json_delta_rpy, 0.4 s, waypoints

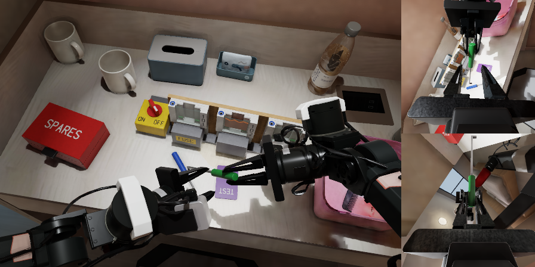R 252 -21 207, -26 92 -30, -66 -40 -64, 14. L 234 21 198, 70 -62 -36, -67 -40 -63, 37. Camera 46 -7 692, 49 10 -86, 21 -98 0

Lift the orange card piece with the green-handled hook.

{"right": {"position": {"x": -0.6, "y": -0.5, "z": -0.2}, "rotation": {"roll": 0.0, "pitch": 0.3, "yaw": 0.0}, "grip": 0.00}, "left": {"position": {"x": 15.1, "y": -14.3, "z": -3.1}, "rotation": {"roll": -4.5, "pitch": -3.3, "yaw": -4.2}, "grip": 0.32}}
